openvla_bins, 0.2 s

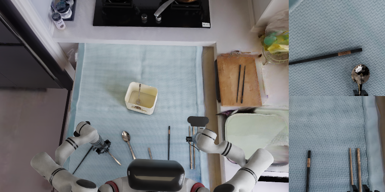R 259 232 1295, 2 18 98, 100 2 -2, 14. L -211 298 1344, 14 46 88, 70 -67 24, 8. Camera 1385, -1 -35 -94

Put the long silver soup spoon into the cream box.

128 128 128 128 128 128 52 138 105 104 142 130 141 0
